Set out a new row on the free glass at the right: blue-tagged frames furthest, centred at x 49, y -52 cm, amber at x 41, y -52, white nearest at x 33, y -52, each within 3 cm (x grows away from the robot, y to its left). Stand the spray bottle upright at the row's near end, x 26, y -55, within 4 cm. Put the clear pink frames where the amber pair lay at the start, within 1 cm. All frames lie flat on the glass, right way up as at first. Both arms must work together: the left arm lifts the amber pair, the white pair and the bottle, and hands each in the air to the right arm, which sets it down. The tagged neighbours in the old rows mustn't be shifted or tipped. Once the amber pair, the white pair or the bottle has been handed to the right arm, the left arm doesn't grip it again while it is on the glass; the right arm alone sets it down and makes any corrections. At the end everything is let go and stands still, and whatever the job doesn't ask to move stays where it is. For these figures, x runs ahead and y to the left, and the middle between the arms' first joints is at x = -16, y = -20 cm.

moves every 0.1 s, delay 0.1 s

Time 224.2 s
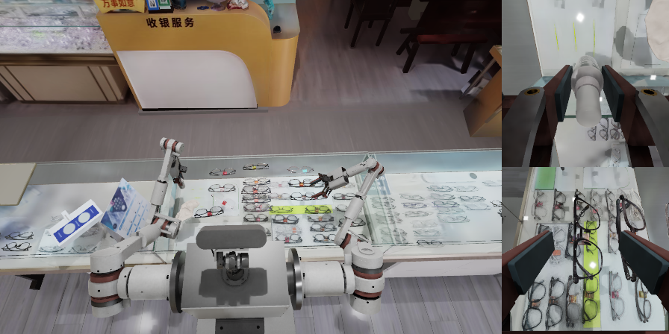C558 R573822414434575498498500600066e596802346 L407824430500600500501500400031e396790358

L500485501
L500485501
L500485500
L500485500
L501486501
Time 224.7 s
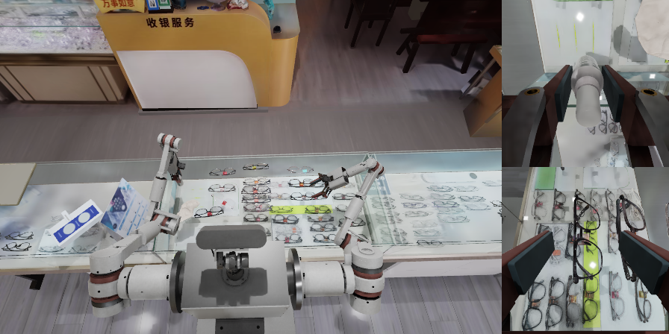C558 R573822414434575498498500600066e596802346 L406816430499600500501500400031e396787361

L501492501e495495504
L500497501e494498502
hold
hold
hold
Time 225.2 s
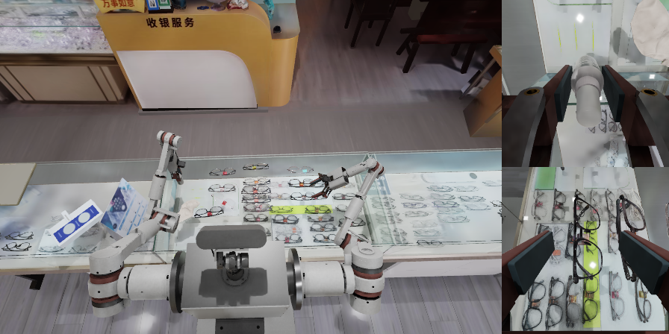C558 R573822414434575498498500600066e596802346 L407813430500600500501500400031e395785363

hold
L507499501e502499501
L526495504501502499490e505495505
L550491507502504498490e509489509
L571488505503506498490e514484513
L584486498502507499490e517480515
L590488488501507499490e520476516
